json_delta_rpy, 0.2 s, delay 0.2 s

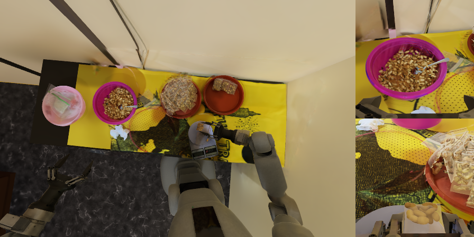R 356 -84 77, 34 77 -54, 92 -39 2, 47. L 298 460 273, 73 -31 -61, -38 -92 1, 102. Camera 372 47 834, 6 -1 -100, -12 -99 0

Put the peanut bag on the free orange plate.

{"right": {"position": {"x": 43.9, "y": -53.3, "z": -8.2}, "rotation": {"roll": 1.3, "pitch": 0.0, "yaw": -10.2}, "grip": 0.25}}
